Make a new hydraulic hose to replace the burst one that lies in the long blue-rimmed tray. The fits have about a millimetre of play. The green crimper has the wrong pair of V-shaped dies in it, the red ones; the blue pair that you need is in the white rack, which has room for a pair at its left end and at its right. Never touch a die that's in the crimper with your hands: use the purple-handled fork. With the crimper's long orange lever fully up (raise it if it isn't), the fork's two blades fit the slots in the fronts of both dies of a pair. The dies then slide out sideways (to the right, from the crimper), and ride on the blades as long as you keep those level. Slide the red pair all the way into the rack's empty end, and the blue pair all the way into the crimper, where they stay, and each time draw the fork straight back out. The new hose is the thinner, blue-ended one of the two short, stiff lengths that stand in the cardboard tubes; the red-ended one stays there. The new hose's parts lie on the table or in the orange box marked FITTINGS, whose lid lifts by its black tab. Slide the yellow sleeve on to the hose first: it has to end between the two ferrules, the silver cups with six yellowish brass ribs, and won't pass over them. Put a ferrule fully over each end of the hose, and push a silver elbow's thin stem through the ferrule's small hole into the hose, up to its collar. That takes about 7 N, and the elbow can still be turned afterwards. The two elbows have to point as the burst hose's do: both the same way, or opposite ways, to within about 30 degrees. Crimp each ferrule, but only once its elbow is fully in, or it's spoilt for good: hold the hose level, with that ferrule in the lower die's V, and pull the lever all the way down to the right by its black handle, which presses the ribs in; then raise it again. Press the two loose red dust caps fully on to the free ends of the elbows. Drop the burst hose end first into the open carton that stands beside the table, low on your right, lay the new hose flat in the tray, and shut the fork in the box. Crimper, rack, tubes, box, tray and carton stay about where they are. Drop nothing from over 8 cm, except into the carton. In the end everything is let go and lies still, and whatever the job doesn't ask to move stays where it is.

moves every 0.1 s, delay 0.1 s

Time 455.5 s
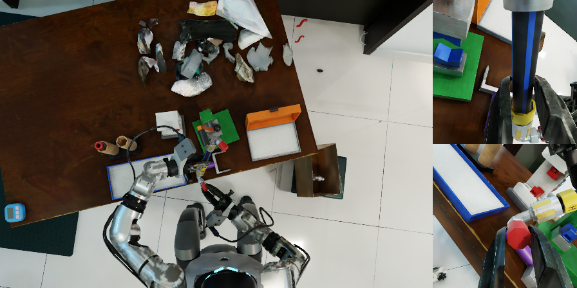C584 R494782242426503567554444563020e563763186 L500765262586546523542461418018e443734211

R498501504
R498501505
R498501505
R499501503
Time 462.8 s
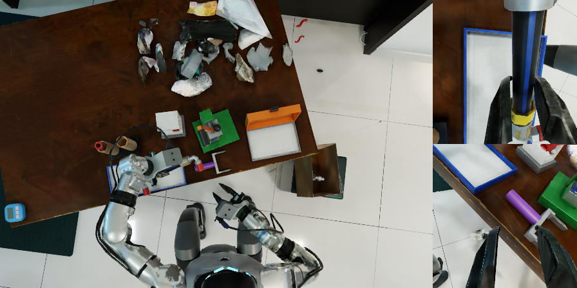C584 R505781239431539562555473579033e571758182 L465779253540592493530480407018e441723213

R503500503495501498500 L480507499499503510490
R503500503495501498500 L479507499499503511490
R503500502494501499500 L478507499499503512490
R502500502495501499500 L482506498499503510490
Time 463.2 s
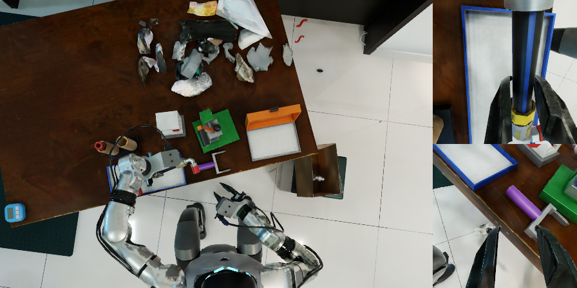C584 R506781240432544559555477580033e571758184 L459781252530595491528482406018e441723213

R502500502496501499495 L483506498499503509490
R502500502496501499495 L483506499499503509490
R503499503496501499500 L481506499499502509490
R502499503496501499500 L482505499499502509490
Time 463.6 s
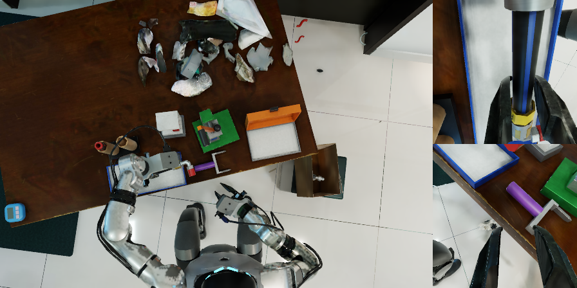C584 R506781240433548557556481581028e571759185 L455783251522597489525483405018e442722214

R502499503496502499500 L483504499499502508490e502494503
R502500502497501499500 L485504499500502508490e502494503
R503500502497501499500 L487504498499501507490
R502500502 L487505497499501506490
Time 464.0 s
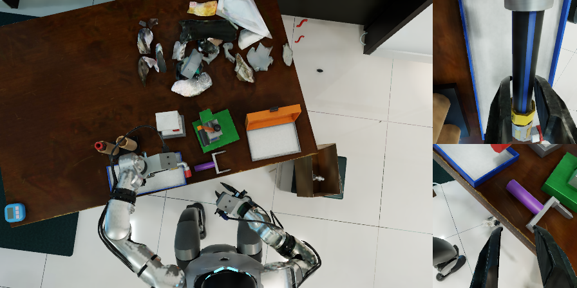C584 R507781240434551556556484581028e570759186 L451784251515598488523485404018e442721215

R502499503498501499500 L487503499499501506490
R502499502 L488503500500501506490
R502499503498501500500 L487503500500500506490
R502500502 L488502500500500506490
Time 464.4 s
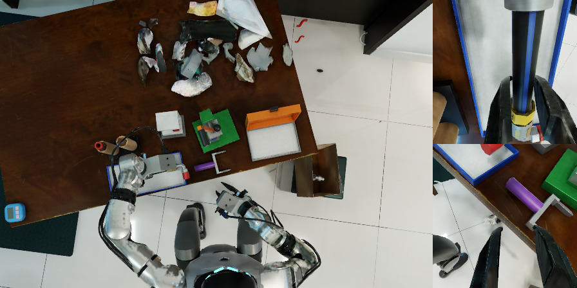C584 R507781240435552555557486581028e570759187 L450785251512599487522485404018e442722215

R502500502498501499500 L488502500500500506490
R502500502 L488502500499500506490
R502500502 L489502500500500505490
R501499502499501500500 L489502500500500505490
